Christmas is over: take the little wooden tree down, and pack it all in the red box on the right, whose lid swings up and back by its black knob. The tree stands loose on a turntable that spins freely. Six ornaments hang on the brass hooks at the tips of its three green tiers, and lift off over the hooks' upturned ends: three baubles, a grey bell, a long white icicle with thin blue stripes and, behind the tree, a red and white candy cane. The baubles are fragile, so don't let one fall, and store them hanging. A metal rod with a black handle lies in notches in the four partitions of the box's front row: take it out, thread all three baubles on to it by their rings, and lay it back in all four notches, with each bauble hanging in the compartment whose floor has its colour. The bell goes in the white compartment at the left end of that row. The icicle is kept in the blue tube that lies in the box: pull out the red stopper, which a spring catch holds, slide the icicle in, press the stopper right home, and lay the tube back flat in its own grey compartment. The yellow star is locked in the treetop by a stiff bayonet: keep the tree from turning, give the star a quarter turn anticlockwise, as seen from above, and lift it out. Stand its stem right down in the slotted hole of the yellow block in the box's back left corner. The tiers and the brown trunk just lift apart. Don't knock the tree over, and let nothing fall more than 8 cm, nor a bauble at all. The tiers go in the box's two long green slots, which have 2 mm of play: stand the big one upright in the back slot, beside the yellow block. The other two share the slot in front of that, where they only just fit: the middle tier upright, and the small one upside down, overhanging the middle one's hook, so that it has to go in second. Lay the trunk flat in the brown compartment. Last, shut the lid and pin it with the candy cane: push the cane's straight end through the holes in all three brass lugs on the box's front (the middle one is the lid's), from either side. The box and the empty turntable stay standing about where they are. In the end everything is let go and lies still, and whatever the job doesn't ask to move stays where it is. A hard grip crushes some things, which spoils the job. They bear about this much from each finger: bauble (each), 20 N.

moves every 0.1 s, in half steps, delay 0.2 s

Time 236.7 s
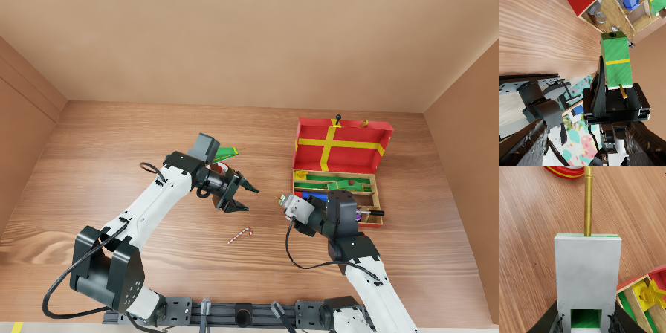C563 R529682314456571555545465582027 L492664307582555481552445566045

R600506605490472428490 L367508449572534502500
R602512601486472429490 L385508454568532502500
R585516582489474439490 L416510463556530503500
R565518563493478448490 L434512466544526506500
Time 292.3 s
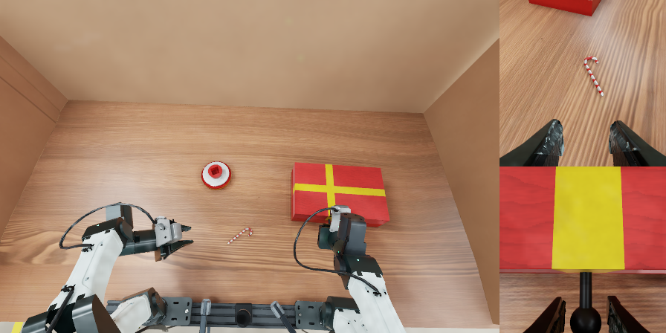C563 R558703300505582557600500491029 L453682291584550522525500403027

R494438454
R466410462496518506500
R437396487499532510500
R402434507487552517500
R387472518481570519500
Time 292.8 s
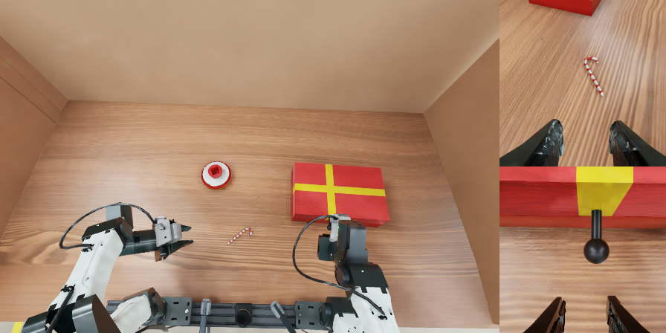C563 R552696289503588547600501492029 L453682291584550522525500403027

R375504527475580519500
R367512529479582519500
R360510534483580521500
R352512532483574523500
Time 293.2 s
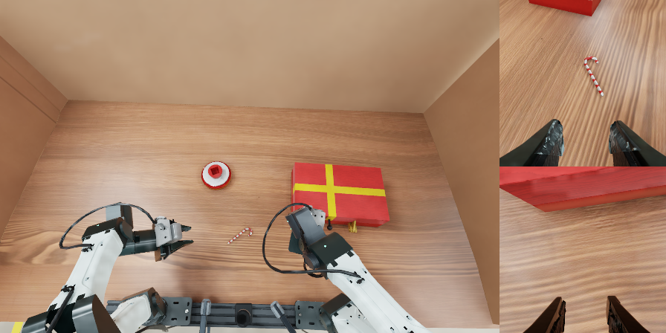C563 R530698291508596527595501468029 L453682291584550522525500403027

R347516526479570523500
R341518521477566523500
R355516516477558523500
R370514511479550521500
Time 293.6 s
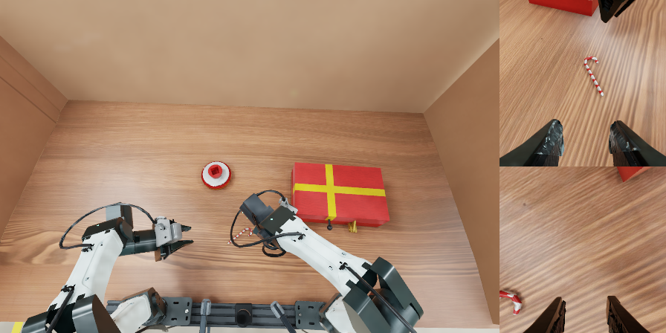C563 R507702296508599513580501440029 L453682291584550522525500403027

R400508505483540517500
R418504502485530515500
R448500499491520511500
R468496498494512506500
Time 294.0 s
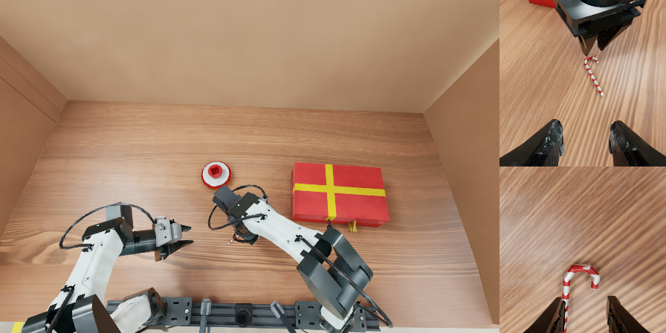C563 R491706298502600503566501425029 L453682291584550522525500403027

R478494497496508504500
R480492499
R482494499
R484494499
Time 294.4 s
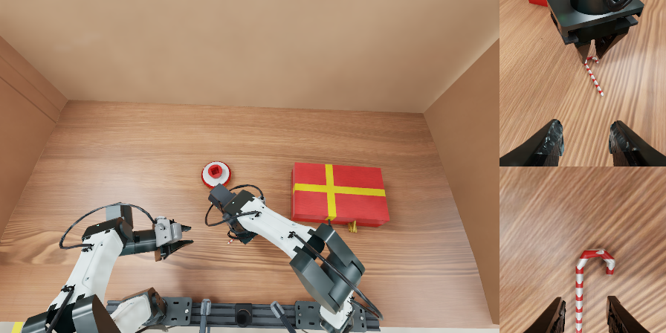C563 R489706298500600501562500422029 L453682291584550522525500403027

R488496499
R492498500
hold
hold
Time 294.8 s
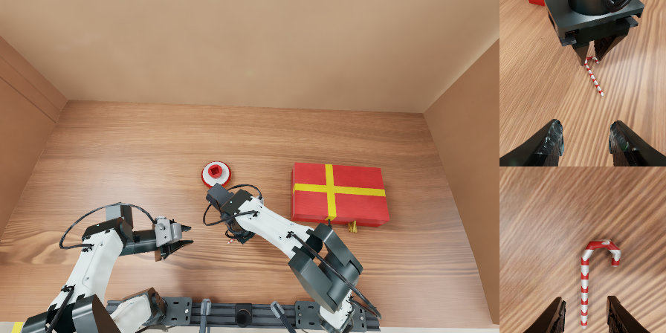C563 R487705298499600500561501421029 L453682291584550522525500403027

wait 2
R502512500
R504522502
R508528500
R512532495
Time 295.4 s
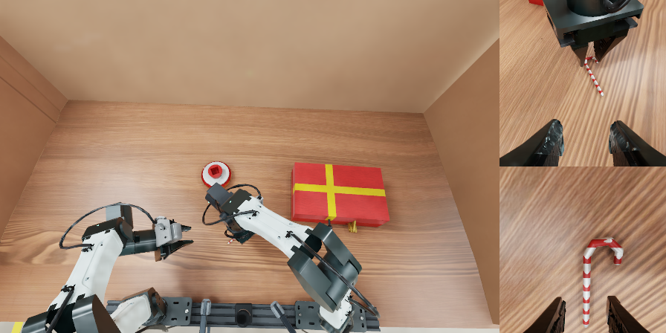C563 R486706298499600500561501421029 L453682291584550522525500403027

R518534491
R518530491498500494500
R518530493498500494500
R516530493
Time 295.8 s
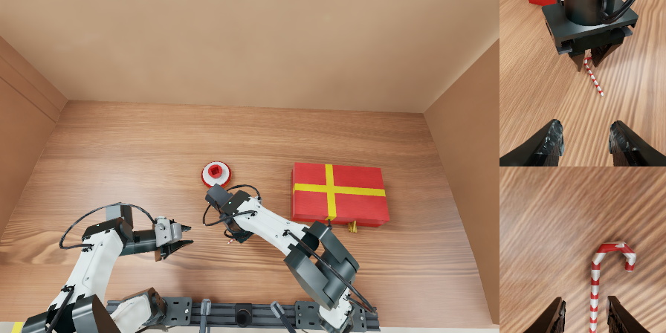C563 R486708299498600501561502421029 L453682291584550522525500403027

R518532493
R518526493
R518520493
R518516493
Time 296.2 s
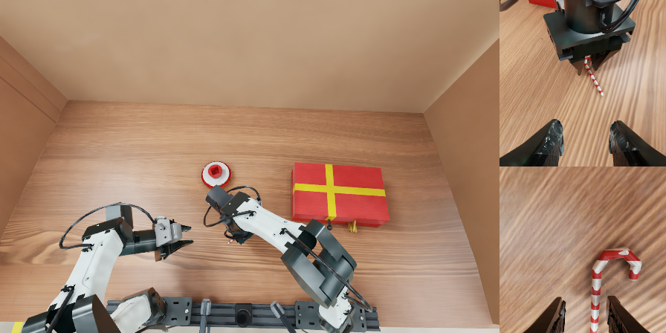C563 R486711299498600501561502421029 L453682291584550522525500403027

R518516493
R518514493
R516514493
R514510497
R508506502
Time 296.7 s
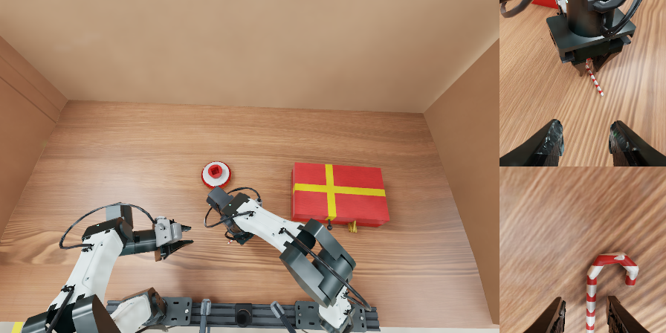C563 R487712298499600500561500421029 L453682291584550522525500403027

R506502502
R506500504
R504500504
hold
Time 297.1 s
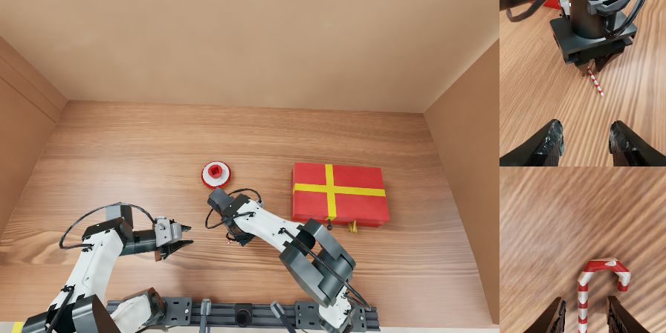C563 R487713297500600500561500421029 L453682291584550522525500403027

hold
R502500502500500500470
R502500502500500500470
R500500500500500500491
hold
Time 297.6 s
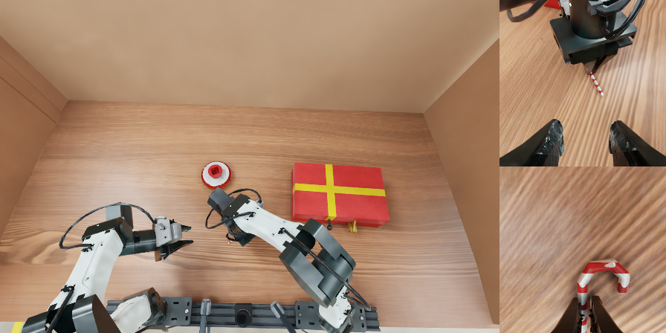C563 R487713297500600500561500421005 L453682291584550522525500403027

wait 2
R508466498 L552506497500504496500
R514432497500502500496 L604512496501508490500
R550402497506510504496 L643510482487508483500
R573378508517520513496 L649510472465500476500
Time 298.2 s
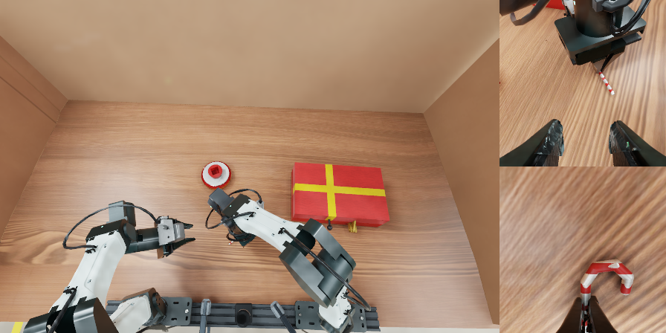C563 R491712295505600496561494421005 L459684294583550524518516403027

R611392510523528515496 L643522470451494479500
R636426501519530509496 L635534475447490485500
R650464494514528505496 L629546485448490493500
R652478494514526503496 L628548493456488496500
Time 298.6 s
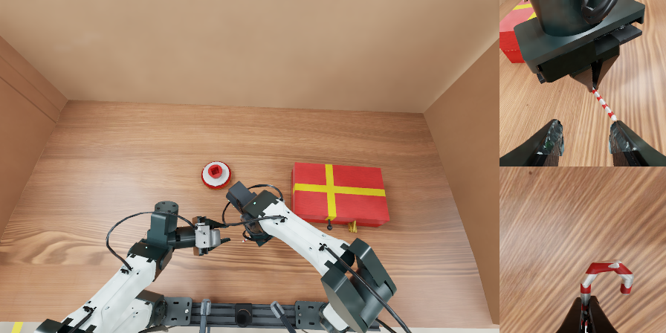C563 R507697295499600504549504413005 L486683291592537514508518402027

R654484494514524503496 L630542501468490498500
R650484500516520505496 L637526513480492495500
R650488498516518503496 L643516520488494493500
R646488498514514503496 L645516518493496490500
